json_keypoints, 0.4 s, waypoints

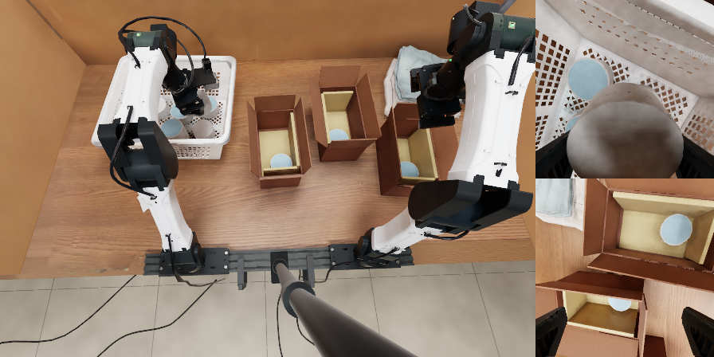R 323 -338 286, 21 -15 -97, -98 -5 -20, 90. L 450 238 154, 14 -18 -97, -93 -36 -7, 72. Camera -27 33 790, 34 -1 -94, -3 -100 0
{"right": {"points": [297.7, -319.7, 402.2, 376.8, -334.7, 297.6, 268.9, -340.8, 275.1]}, "left": {"points": [433.0, 259.4, 270.7, 407.7, 221.2, 150.7, 493.0, 254.1, 157.2]}}

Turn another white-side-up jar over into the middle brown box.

{"right": {"points": [327.1, -301.2, 402.6, 413.2, -290.1, 302.8, 306.9, -300.6, 271.9]}, "left": {"points": [432.4, 246.3, 344.3, 452.7, 197.6, 233.6, 494.5, 225.0, 240.7]}}
